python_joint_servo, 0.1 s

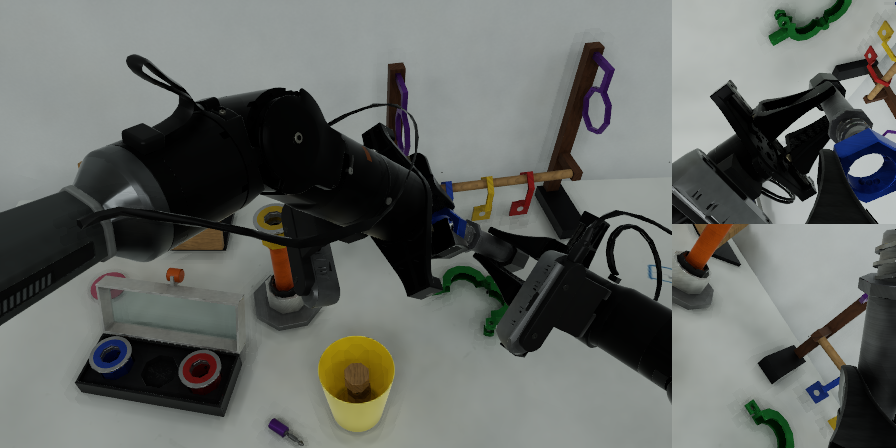R joints 17 105 -31 -23 -60 -38, 387 -114 151, 81 57 -16, 50 -51 70, 22. L joints -37 102 -85 -26 38 -119, 351 -50 223, 35 -61 -71, 93 18 30, 34. Camera 10 33 579, 70 2 -71, -1 -100 -4
right.servo_j([0.290, 1.837, -0.545, -0.405, -1.048, -0.666])
right.gripper.move(0.022)
left.servo_j([-0.652, 1.783, -1.491, -0.453, 0.668, -2.069])
left.gripper.move(0.034)

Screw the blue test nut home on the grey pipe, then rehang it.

right.gripper.move(0.000)
left.servo_j([-0.658, 1.816, -1.505, -0.456, 0.642, -2.070])
left.gripper.move(0.000)
